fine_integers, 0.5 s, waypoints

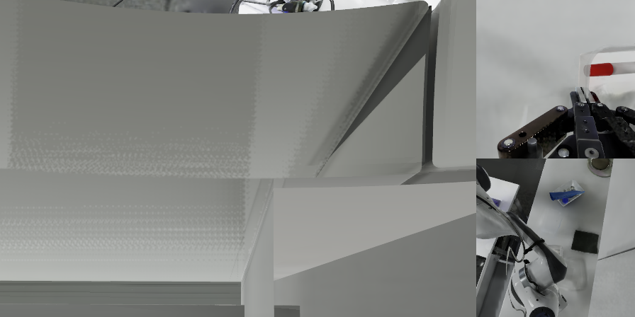R 289 606 86, -28 -7 -96, -93 -22 29, 3. Camera 251 711 1371, 2 -22 -97, -100 -7 0
28935,60619,8620,22720,-17995,-2603,260

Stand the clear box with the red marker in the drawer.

39391,43520,9794,21313,-19830,-2909,5
